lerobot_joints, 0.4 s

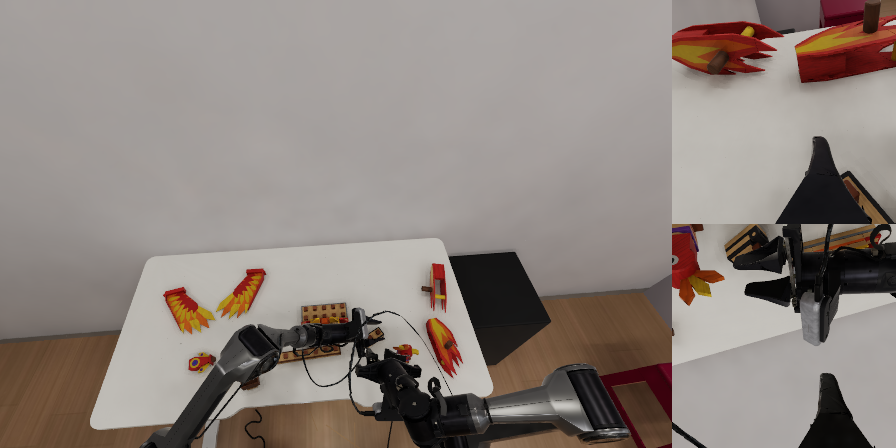R joints 87 54 -25 -55 62 -60, 171 -165 289, 72 16 -68, 3 96 26, 39. L joints -47 152 -89 50 -45 -13, 305 -209 79, 11 -93 -36, -98 -4 -19, 43. Camera -61 -56 1073, 63 -4 -77, -8 -100 -1
{"right_j1.pos": 86.6, "right_j2.pos": 54.4, "right_j3.pos": -25.2, "right_j4.pos": -55.5, "right_j5.pos": 62.1, "right_j6.pos": -60.1, "right_grip.pos": 39, "left_j1.pos": -46.8, "left_j2.pos": 151.6, "left_j3.pos": -88.9, "left_j4.pos": 49.7, "left_j5.pos": -45.3, "left_j6.pos": -12.5, "left_grip.pos": 44}

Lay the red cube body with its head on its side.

{"right_j1.pos": 92.2, "right_j2.pos": 55.7, "right_j3.pos": -22.1, "right_j4.pos": -57.8, "right_j5.pos": 63.8, "right_j6.pos": -60.3, "right_grip.pos": 39, "left_j1.pos": -46.5, "left_j2.pos": 153.0, "left_j3.pos": -89.4, "left_j4.pos": 61.3, "left_j5.pos": -55.4, "left_j6.pos": -23.3, "left_grip.pos": 44}
